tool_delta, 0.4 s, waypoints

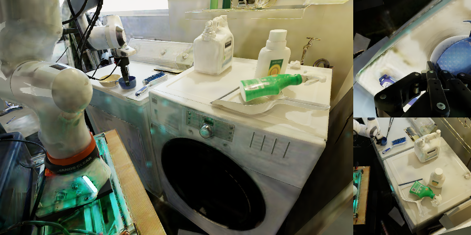R -315 389 940, -2 100 3, -26 -4 97, 4. Camera 441, -4 57 82, 100 7 0

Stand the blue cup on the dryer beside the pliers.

R500504500497499500496
